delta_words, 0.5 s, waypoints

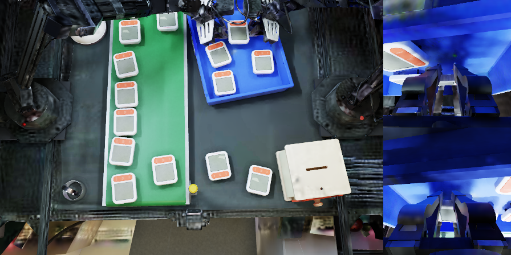R 191 952 558, -54 84 0, 4 3 -100, 11. L 110 953 554, 69 73 2, -2 0 100, 15. Camera 989, 0 97 24, 100 0 0

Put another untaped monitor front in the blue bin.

R right 10 down 3 near 3 tipnear 1 tipright 1 close 1 L left 1 down 7 near 5 ccw 1 tipleft 1 close 1
